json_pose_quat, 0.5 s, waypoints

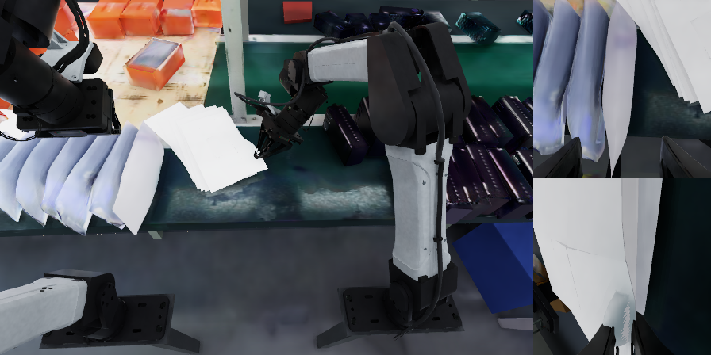R 335 -14 48, -30 63 -72, 28 -66 -70, 12. L 239 244 233, 42 2 -91, 5 -100 0, 49. Camera -83 -3 549, 57 -4 -82, -4 -100 2
{"right": {"position": [0.335, -0.014, 0.048], "rotation": [0.365, -0.908, -0.189, 0.087], "gripper": 0.012}, "left": {"position": [0.239, 0.244, 0.233], "rotation": [0.007, -0.976, -0.024, -0.216], "gripper": 0.049}}

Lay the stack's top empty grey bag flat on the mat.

{"right": {"position": [0.335, -0.013, 0.050], "rotation": [0.372, -0.905, -0.187, 0.087], "gripper": 0.000}, "left": {"gripper": 0.050}}
